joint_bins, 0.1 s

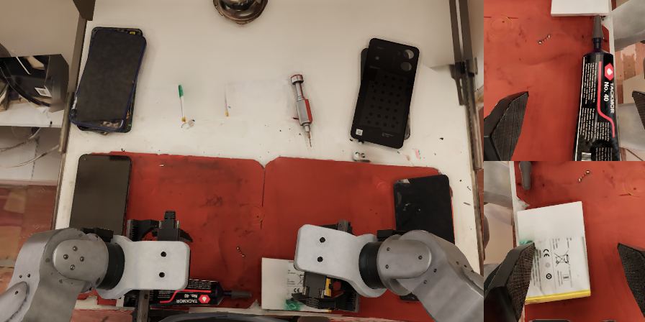R joints -19 -65 26 -46 32 52 42, 162 -73 34, 4 62 -79, 99 -13 -5, 64. L joints -8 54 -14 -55 -1 55 -72, 145 69 45, 0 -62 -78, -100 -1 0, 81. Camera 97 -1 676, 30 1 -95, 4 -100 0

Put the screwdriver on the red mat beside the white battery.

118 138 124 131 136 150 119 157 126 125 135 135 128 132 129 255
